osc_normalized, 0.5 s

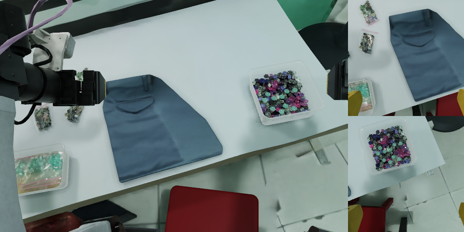R 276 -278 303, 47 0 -88, -2 -100 -1, 94. L 274 274 304, 47 2 -88, 2 -100 -1, 94. Camera 3 -3 725, 45 14 -88, 6 -99 -12

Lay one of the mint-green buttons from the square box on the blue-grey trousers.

[0.262, 0.122, -0.335, 0.082, 0.207, -0.292, 0.52, 0.000, 0.000, 0.000, 0.000, 0.000, 0.000, -1.00]
